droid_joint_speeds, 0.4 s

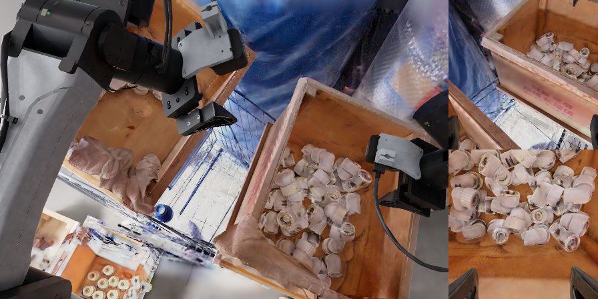R joints 45 95 85 -63 -8 -24, 238 -125 160, 9 29 -95, 94 -34 -1, 68. L joints -19 100 113 -72 38 53, 341 175 311, 18 -72 -67, -98 -16 -9, 98. Camera 62 178 704, 42 -1 -91, -1 -100 1

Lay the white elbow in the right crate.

[0.00, 0.00, 0.01, -0.01, 0.00, 0.00, 0.31, 0.00, 0.00, 0.00, 0.00, 0.00, 0.00, 0.00]
